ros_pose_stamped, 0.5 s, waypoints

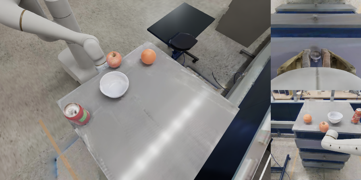R 570 -97 -177, 42 -4 -91, 10 100 0, 21. Camera 975 -321 545, -30 35 -89, 75 67 1
pose: {position: {x: 0.5702, y: -0.0970, z: -0.1771}, orientation: {x: 0.046, y: 0.975, z: -0.011, w: 0.217}}
gripper: {position: 0.0208}

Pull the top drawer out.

pose: {position: {x: 0.5368, y: -0.0929, z: -0.1771}, orientation: {x: 0.047, y: 0.975, z: -0.012, w: 0.217}}
gripper: {position: 0.0000}
